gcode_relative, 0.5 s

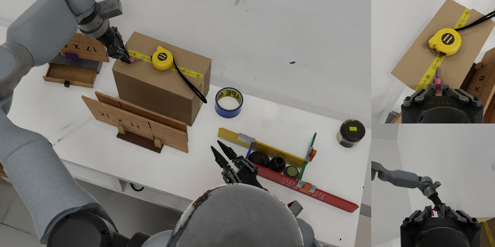R 362 95 279, 44 83 33, 89 -37 -26, 23. L 578 438 193, 18 -30 -94, -87 -49 -1, 13. Camera -80 18 1300, 42 15 -90, 34 -94 0

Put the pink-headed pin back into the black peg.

T1 G91 G1 X0.0 Y0.0 Z0.0 A0.0 B0.0 C0.0 S23.8
T2 G91 G1 X1.0 Y0.1 Z42.5 A3.3 B-5.3 C-4.1 S6.5
